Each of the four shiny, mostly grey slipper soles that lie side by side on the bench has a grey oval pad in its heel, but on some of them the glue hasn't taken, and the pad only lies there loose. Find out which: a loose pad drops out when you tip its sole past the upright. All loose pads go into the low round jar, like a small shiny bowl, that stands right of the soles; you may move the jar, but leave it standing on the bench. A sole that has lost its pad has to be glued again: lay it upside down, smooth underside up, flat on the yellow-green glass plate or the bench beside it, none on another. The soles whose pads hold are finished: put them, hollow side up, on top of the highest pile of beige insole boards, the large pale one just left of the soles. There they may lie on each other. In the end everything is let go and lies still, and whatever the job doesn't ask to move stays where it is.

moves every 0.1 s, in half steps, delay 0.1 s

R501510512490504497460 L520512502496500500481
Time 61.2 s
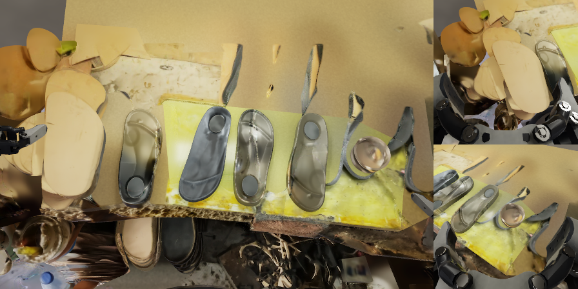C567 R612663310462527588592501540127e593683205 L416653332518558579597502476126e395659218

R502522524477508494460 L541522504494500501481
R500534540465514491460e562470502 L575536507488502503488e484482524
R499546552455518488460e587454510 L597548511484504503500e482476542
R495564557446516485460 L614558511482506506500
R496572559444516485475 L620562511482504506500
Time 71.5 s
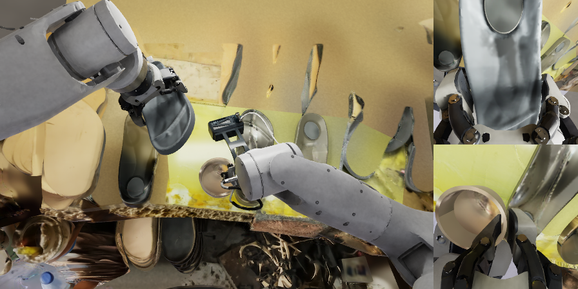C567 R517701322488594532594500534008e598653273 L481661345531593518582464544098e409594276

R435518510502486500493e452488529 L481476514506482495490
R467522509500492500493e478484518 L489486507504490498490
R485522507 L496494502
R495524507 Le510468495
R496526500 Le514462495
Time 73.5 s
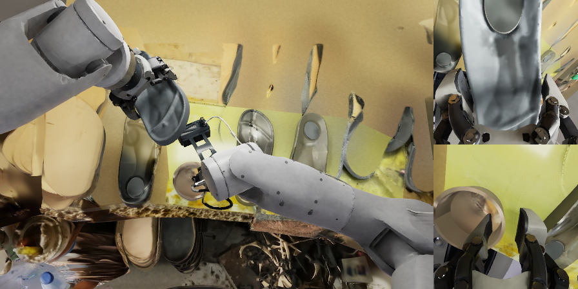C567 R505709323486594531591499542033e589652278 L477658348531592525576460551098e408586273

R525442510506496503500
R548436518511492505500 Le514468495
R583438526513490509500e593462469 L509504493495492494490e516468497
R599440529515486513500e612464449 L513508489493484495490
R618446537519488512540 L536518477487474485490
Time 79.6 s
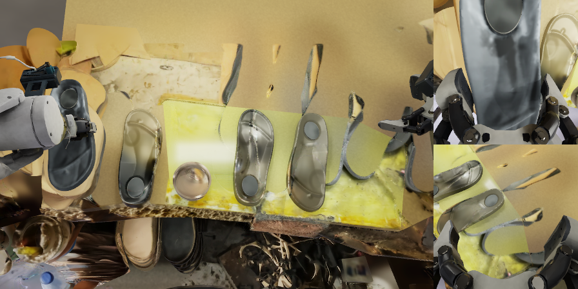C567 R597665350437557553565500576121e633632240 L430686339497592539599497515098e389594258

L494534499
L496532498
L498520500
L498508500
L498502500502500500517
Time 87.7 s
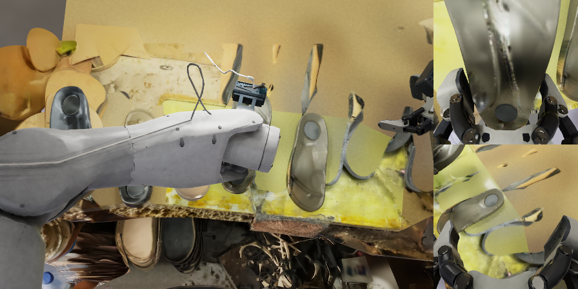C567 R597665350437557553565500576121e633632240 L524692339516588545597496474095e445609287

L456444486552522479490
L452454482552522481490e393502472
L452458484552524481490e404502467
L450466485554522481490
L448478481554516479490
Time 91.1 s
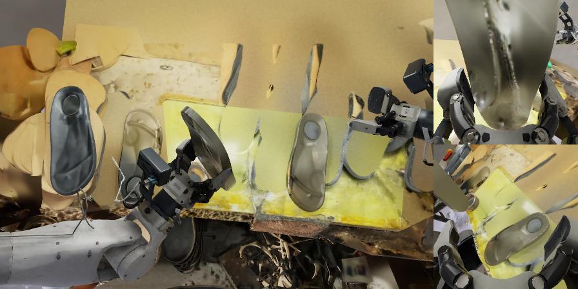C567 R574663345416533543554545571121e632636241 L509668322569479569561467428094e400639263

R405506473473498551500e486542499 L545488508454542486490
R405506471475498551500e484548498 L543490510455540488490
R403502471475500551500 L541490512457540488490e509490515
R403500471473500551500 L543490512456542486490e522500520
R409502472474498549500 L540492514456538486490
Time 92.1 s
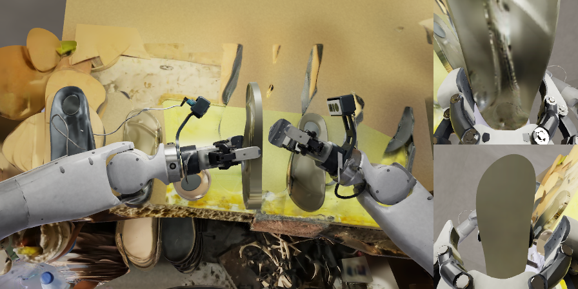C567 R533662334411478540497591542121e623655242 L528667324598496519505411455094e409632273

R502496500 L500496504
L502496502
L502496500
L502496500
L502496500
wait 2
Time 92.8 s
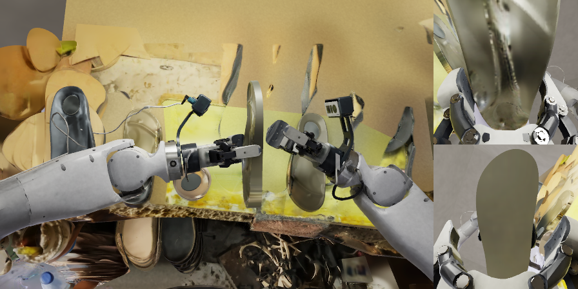C567 R532662334412477540495591542121e622657242 L528667325598496518505411455094e409632273

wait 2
R479494510
R460490520
R448486521
R448486523
R460490518
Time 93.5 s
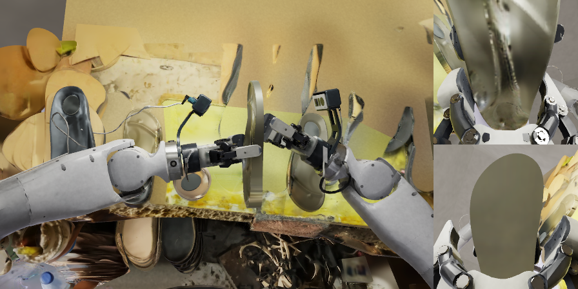C567 R525659337412477541495591541121e619659245 L529667325598496518505411455094e409632273

R469492513
R485498509500502498460
R494500503502500498460
R496498498502498500460
R496498498502498500460
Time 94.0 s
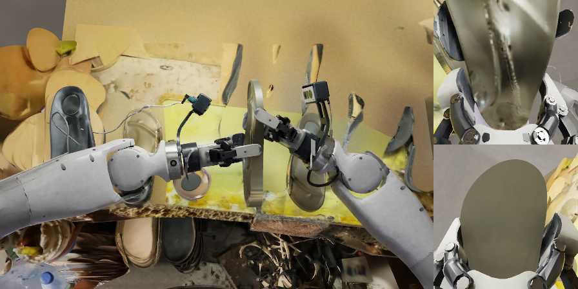C567 R520658340412477541496591541105e616661248 L529666325598496518505411455094e409632274

R496498498502500500460
R496498498502500500460
R496500498
R496500496
R498500498 L500502500500500500524
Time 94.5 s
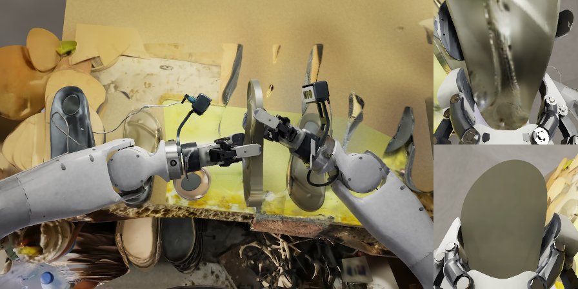C567 R520658340412477541496591542105e616661248 L528666325598496518505411455094e409632274

R498500498 L500502500500500500524
L500502500500500500519
hold
hold
hold
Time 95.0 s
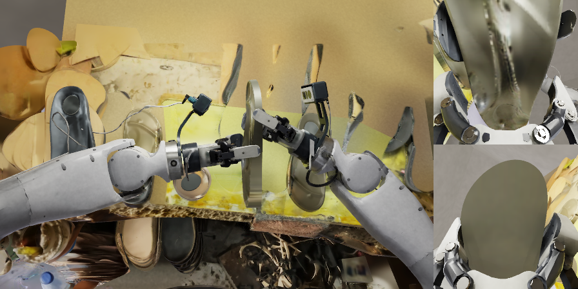C567 R519658339412477541496591542104e616661248 L529666325598496518505411455116e408632273

hold
R514506495498500498490 L478500496
R527512489498500496490 L453500492
R528532499494508476490 L423510493495496513500
R521548510488516457490 L405518495492494525500
R510550517485518449490e525474488 L406518505490492539500e431452452
R500550520483520445490e510484501 L415522512489490551500e444448457
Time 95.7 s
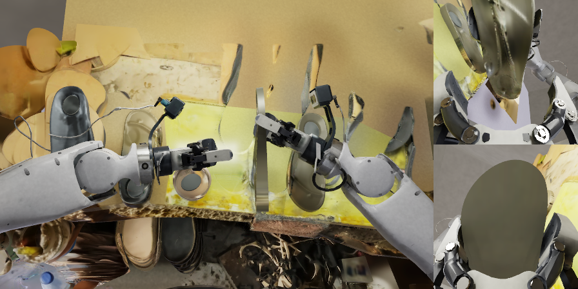C567 R524667340412501548520592535104e621656246 L512671323597511521518410459116e398626267

R494546523483520445490 L425514517489488553500
R492542521483518447490 L431514519487488553500
R488544521479518448490 L435516516487488555500
R484546520479518446490 L433518518487488555500
R484546520481516446490 L435516518487490555500
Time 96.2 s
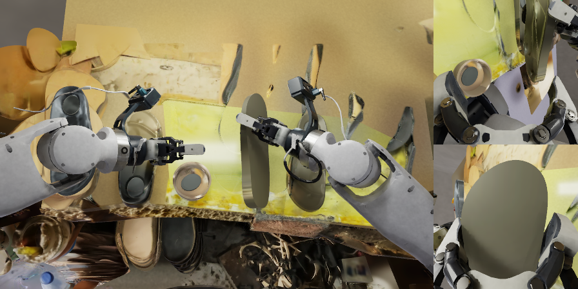C567 R524683346437552558569572509104e618653253 L493679327576560525565428476116e391613263

R486546519479512446490 L435518518487490555500e518472522
R500546522483510447490 L438520520489490555500e529476529
R510540523489508449490 L440520522487488553500
R518540516492506455490 L438526522487488555500
R520538516496502458490 L436532522487488557500
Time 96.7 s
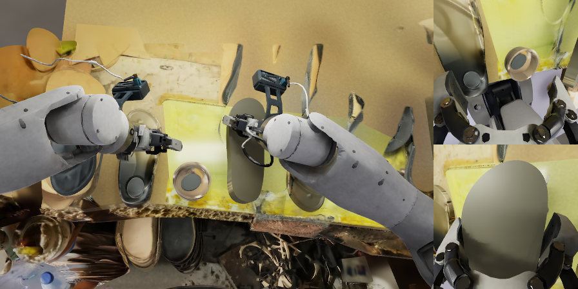C567 R523696350475582551594534492104e604645272 L475686331532592520595469492116e398605269

R542540524501504452490 L447544517490490547500
R549540526503504449490e423376556 L459552514493494535500
R536540523503502464490 L474554506494496519500
R520544516500502478490 L490552503499498506500
R511544507499504490490 L496532500
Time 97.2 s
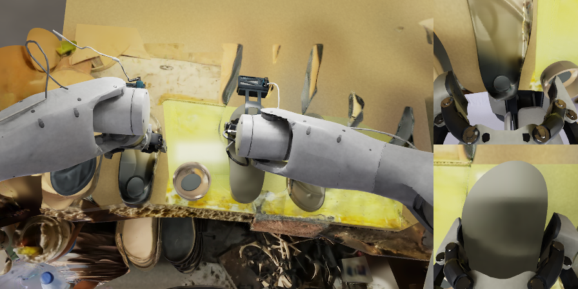C567 R529707353503586550600502490104e592620286 L465698334501599514600499499116e410603278

R504536502 L500512496
R504520500e488492503
R502508500e490486503
R505496506502500498516
R503498506502500500516
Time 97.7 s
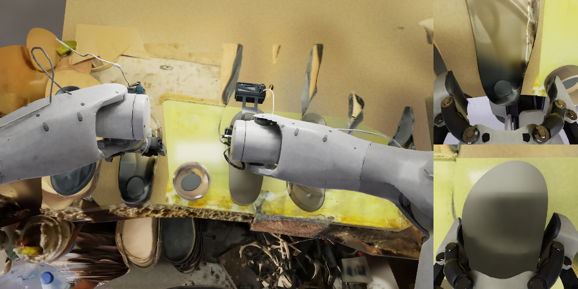C567 R529713353506587550599499489104e587620287 L464701334500599514600500499116e411605279

R502498504500500500513
R504500504
R502500502
hold
hold
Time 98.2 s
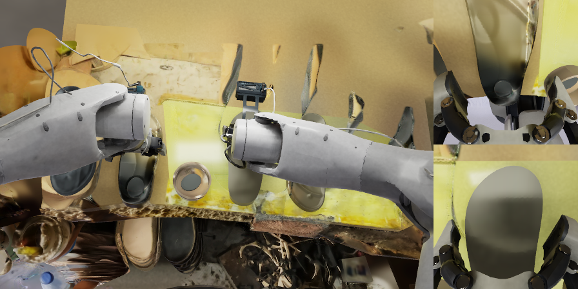C567 R529713353506587550599499489118e588619287 L465701334501599514600499499116e411605279

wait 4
R502480500 L498508504
R502460500 L497518506500502500500
R522438502506492503500 L493538507498504500500
R544428500509482505500 L489552507
R576428497513472505500e582414452 L490554503
R590428495516466504500e594418433 L496550498
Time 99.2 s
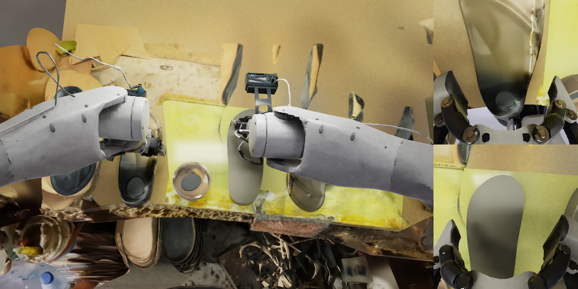C567 R535700353499584554600502499118e597611282 L464708336502599514600499497116e412608280

R606436494516466504500 L500538496
R604444492515466507500 L498530496
R604446492515466507500 L498516498
R604446492517464506500 L498508498
R604446494517466508500e581534396 L500502498500502500460
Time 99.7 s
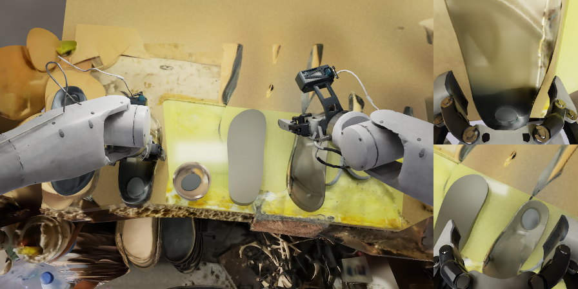C567 R559685352473575561593505535118e620600262 L463715336501599514600499498116e414613280

R606448494515468509500e567550403 L500502498500502500460
R606444500517468510500 L498502498500500502460
R605440502519466508500 L496504498500500502462
R601448503517470506500 L500484498500500500462
R593452503515474507500 L502464498500500500463
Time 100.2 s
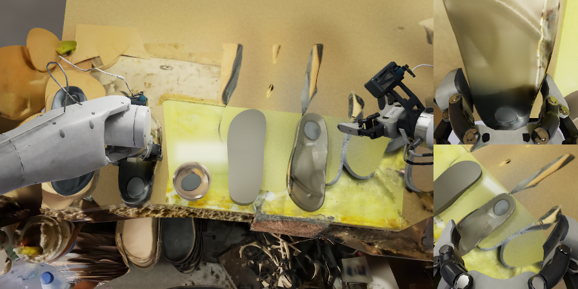C567 R584672350447563556575503567118e633608242 L463715336501599514600499497098e413612280

R573464503511482505500e504516496 L515442505508500497490
R557474505509488505500e500514502 L527428508516502495490
R526488502504494504500 L529438505515502493490
R512498503 L526454504515502493490
L514476501510502497490
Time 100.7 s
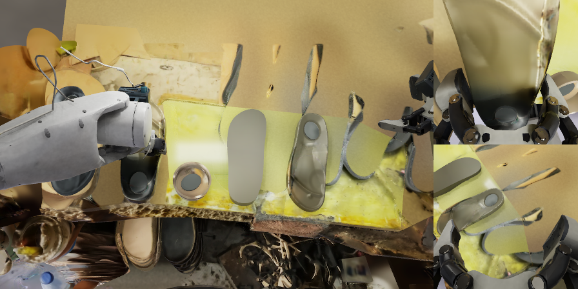C567 R597665350438557553565500576118e634610241 L467702336504597523600497496098e410607278

L508490499e502488500
L500496504e504488502
L500496504
L502496502
L504496502
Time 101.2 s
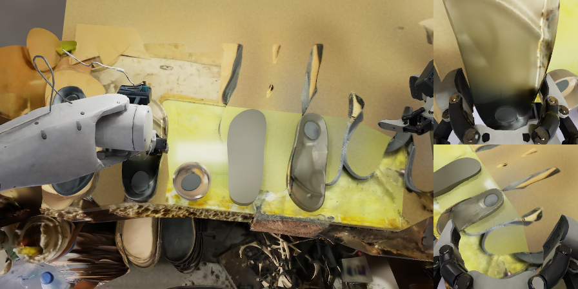C567 R597665350438557553565500576118e634610241 L468700336505597525600496495098e409605278

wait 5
L510490501508500497490
L520478502515502493490
L538462502529504487490
L549452503539504484490
L562448498542508482490
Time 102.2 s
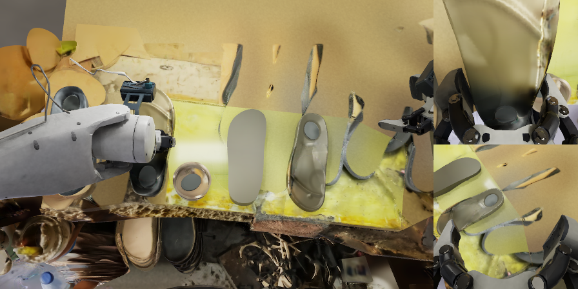C567 R597665350438557553565500576118e634610241 L474693339511590542599491493097e405607276

L566448500546508482490
L570452497548508481490
L570456495548506479490e500546496
L568462496548506479490e508552499
L568468496550508481490
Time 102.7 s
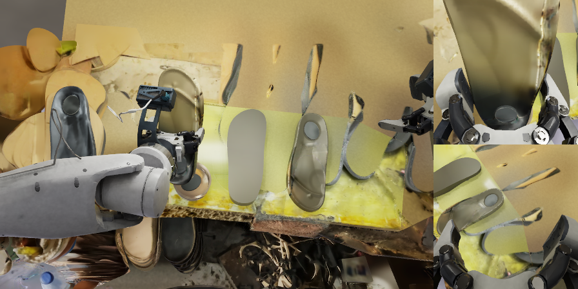C567 R597665350438557553565500576118e634610241 L491678341527558577596481480097e402617272

L547482484550506479490
L528494473550504477490
L500508460548502477490
L485514451548500477490
L477518452544500480490
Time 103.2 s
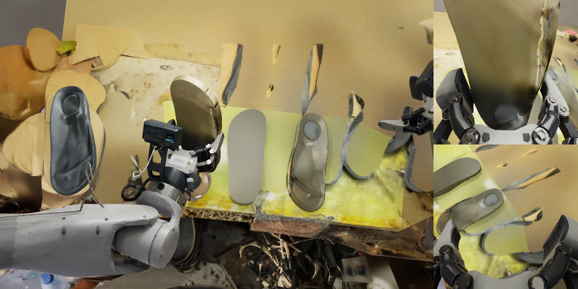C567 R597665350438557553565500576118e634610241 L499670337538505592590476464097e404635268

L478518458540500482490
L483514465535498483490
L485514469531498485490
L488510475525500490490
L488510479521500492490e511544465
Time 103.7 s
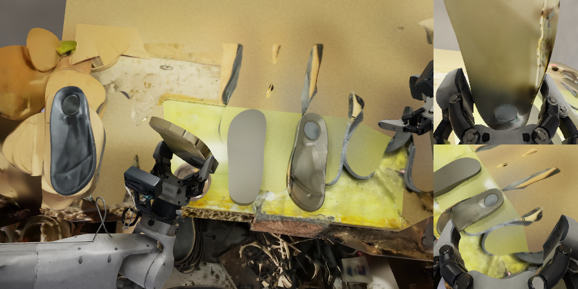C567 R597665350438557553565500576118e634610241 L495671327535466587586476456097e407650260

L493506485515500493490e507542463
L489512491507498493490
L496504496506498497490
L500504498
hold
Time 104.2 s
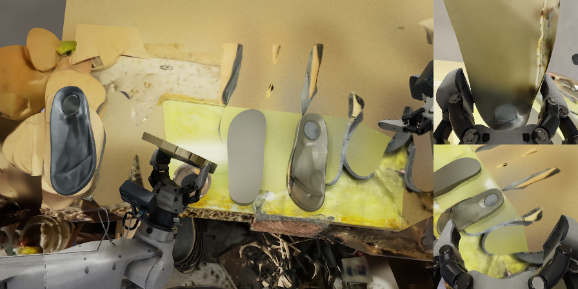C567 R597665350438557553565500576118e634611241 L494672324533455583585477453097e408656256

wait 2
R490510497496508498500 L496486500498500500490
R481522492490518497500 L494472501
R462536481481528494500 L471468509481498508490
R450546479477536492500 L449474517463498514490e419442474
R435554472473540491500 L433476516453498516490e408422462
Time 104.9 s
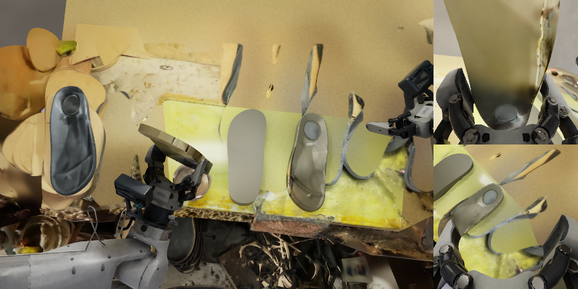C567 R593671349451565558578504563118e635612239 L490669325534466588587476457097e402650254

R435558470471544491500 L423482519449494517490
R433560468471544489500e486486540 L423484517450496519490
R435564468471542489500e476480561 L427484513448496519490
R431564468471542491500 L427482511448496519490
R435564472471544489500 L429478509450496519490
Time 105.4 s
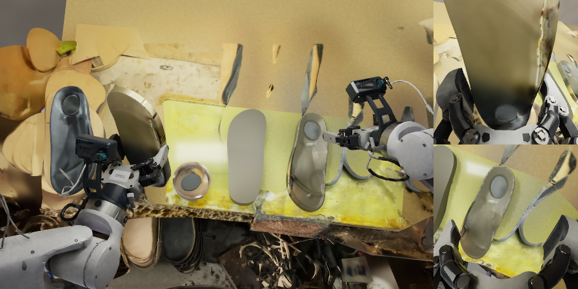C567 R579686342482583553598507521118e631609247 L471670329532521592593474474097e383627245

R439560474473540489500 L427480511450496521490
R446554477475536490500 L427480511450496521490
R461540488481528492500 L423482515452494521490
R471530493487520493500 L421488519452494521490
R486516497494510497500 L422500521450494519490
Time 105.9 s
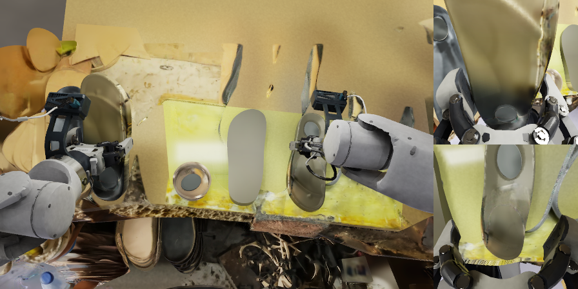C567 R566699336505593536599500486118e619607266 L452670329521570569598482488097e378610241

R494506501 L424508523450494519490e518488544
R500500504 L428522525454496518490e523496554
Re490480505 L436530524457496516490
Re488476505 L444538519463496514490
R505496506 L451540517469496511490
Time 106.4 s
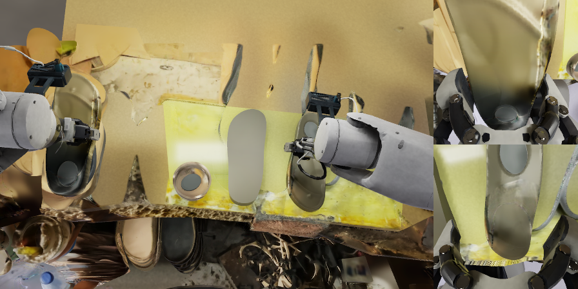C567 R565700335507594533599499483118e616607269 L435676333506595532600495496096e383607251

L467538509479496508490
L482536506490498505490
Re488474503 L494534501
Re486468505 L498534498
R504498502 L500518498
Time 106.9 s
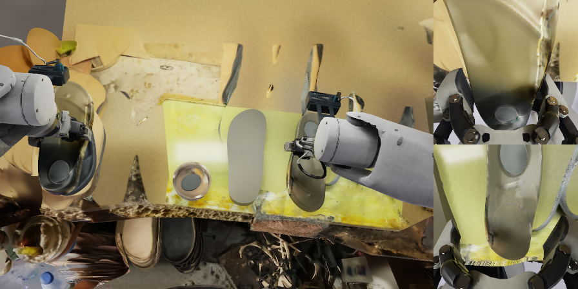C567 R565700336507594534599499483118e615604270 L429685335500598520600500498096e387608258

L500508496
L498502498498500500518
L498502498498500500518
L500500500500500500515
hold
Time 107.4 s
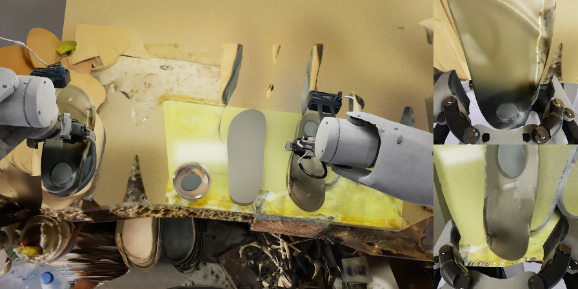C567 R565700336507594534599498483118e614602270 L429686335500598519600500498112e387608258

hold
hold
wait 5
R504508500 L500478500
R506518501500502500500 L500458500
R508538501 L495440507515514493500
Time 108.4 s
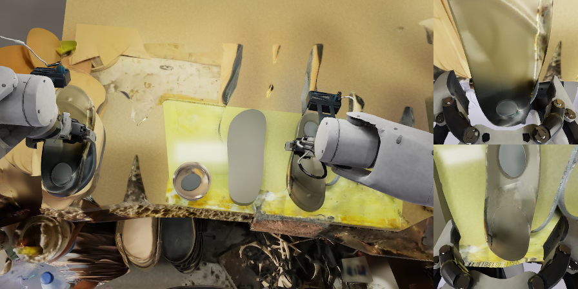C567 R565701336507594534599499483118e614602270 L429684335500598519600500498113e387608257

R510552501500504500500 L491432509527528485500
R506552497e487512515 L487438509534534481500
R502548498e483506516 L491444513538538478500
R506534501 L489450513538538480508
R506528499 L488450517538536480508
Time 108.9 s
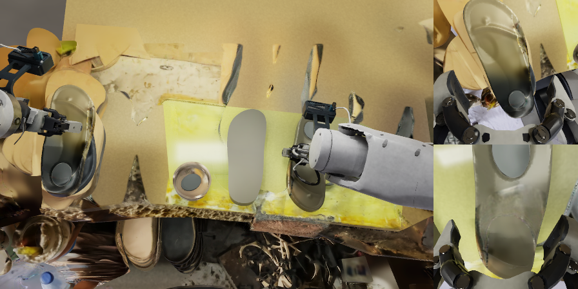C567 R566712336507594534598499482118e612606273 L427668338524588542594490467115e379605242

R504516500 L486450517538536480505
R502506500 L484450518539536482500
R502500502500502500460e488482505 L483456514535534487500
R502500502500502500460e485478507 L483462510533530489500
R505498506502500500460 L484472505525522492500
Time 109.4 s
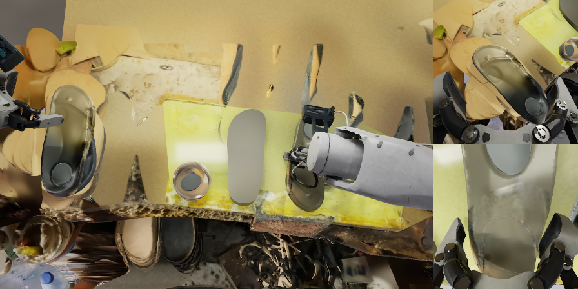C567 R566715335507594533598499481102e610606274 L426655342554564555574495433121e375606231

R504500504502500500462 L486482503518514496500
R500478502500500500462 L492492503508508499500
R498454500498502500462e495458492 L494500501
R476438498499510508490e497456490
R457436494497516514490
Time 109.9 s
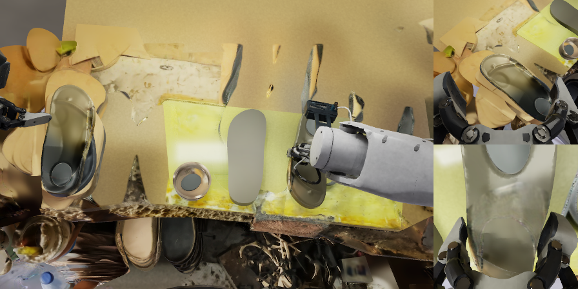C567 R565709336507594533598500479098e610602274 L424652343561556556567501426121e375606230

R449450495498516516490
R454464498500516516490
R474484498499510510490e490484501
R490498499e488482503
hold
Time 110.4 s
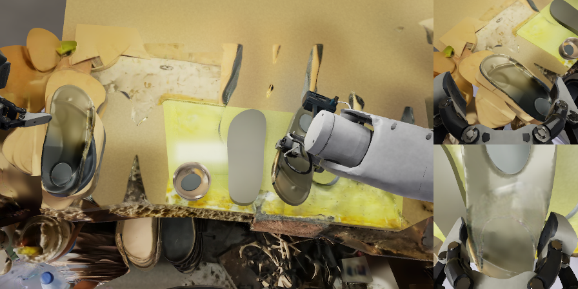C567 R556700334500596530594510468098e610599273 L424652343561556556567501426121e375606230

hold
hold
hold
hold
hold
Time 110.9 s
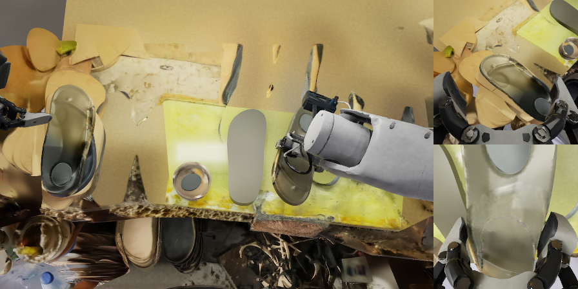C567 R556700334500595530594510467098e609598273 L424652343561556556567500426121e375606230

hold
hold
R484494498499506506490
R465490493497512512490
R439482490494524521490
R418478486492532527490e485500511
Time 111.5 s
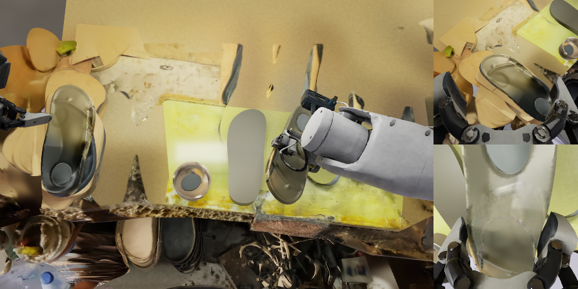C567 R551698334497596528590515460098e608598273 L424652343561556556567500426121e375606230

R404472485493534533490e479494514
R402468485493534533490
R398470484491536533490
R396472482489534533490
R396472482491534533490
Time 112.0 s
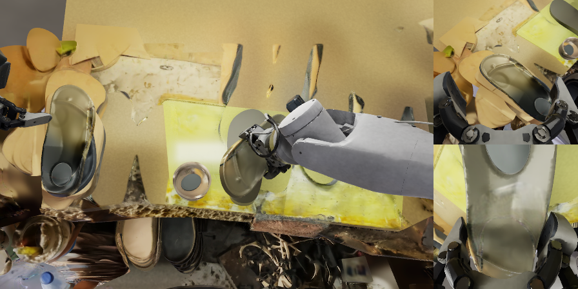C567 R527691331477594525563534430098e605599277 L424652343561556556567500426121e375606230

R398470482491536533490
R395472478489536533490
R396472480491536535490
R397472478491534535490e478540520
R397472476489534533490e474550523
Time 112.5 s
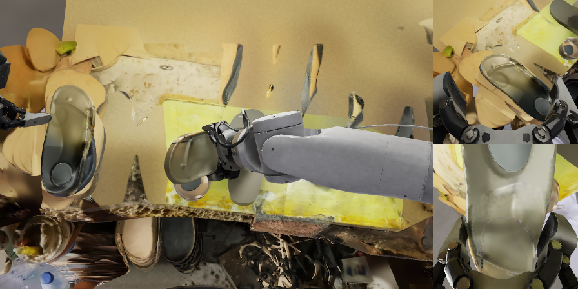C567 R501683328459586530521542412098e598603281 L424652343561556556567500426121e375606230

R393470474489536535490
R393470474489536535490
R415476472494528539490
R437478474500522544490e504582502
R485488471511510551490e558600474
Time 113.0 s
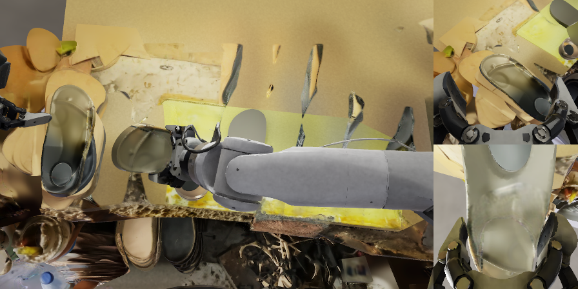C567 R477674325443571542479536409098e592614285 L424652343561556556567500426121e375606230

R521496466520502558490
R543506468521500552490
R543508466519498548490
R538506472516500543490
R536510475516500537490
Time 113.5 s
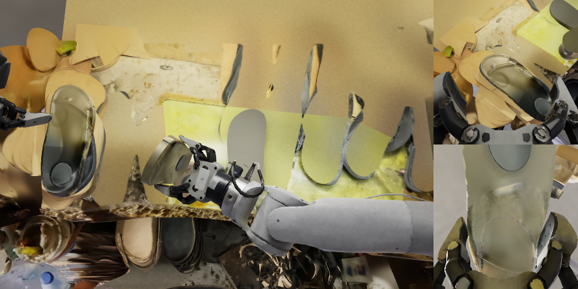C567 R483671319419527553458537417098e609634274 L424652343561556556567500426121e375606230

R526506479513500529490
R525510488510502523490e517542464
R517504490508500519490e511534471
R516506495503500514490
R508500497503500506490
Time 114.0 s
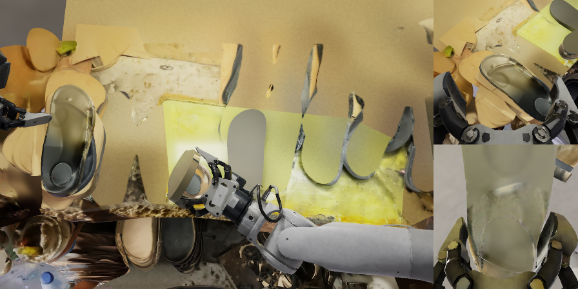C567 R489671315416502554450535421098e614644266 L424652343561556556567500426121e375606230

hold
hold
hold
hold
R500482500504500502490 L512496503493494493500
R496466502 L523494506485490487500
